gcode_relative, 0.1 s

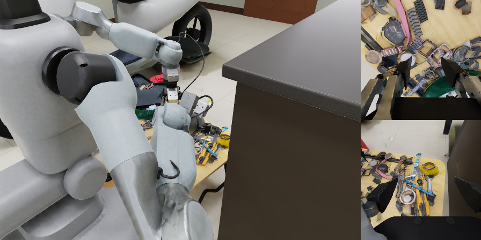R 423 -214 157, 81 12 -58, 13 -99 -2, 92. L 525 52 49, 0 -1 -100, -73 68 -1, 50. Camera -276 -670 752, 63 53 -56, 64 -77 0

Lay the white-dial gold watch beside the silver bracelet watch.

T2 G91 G1 X7.0 Y-3.3 Z0.6 A-0.5 B0.2 C0.3 S50.9
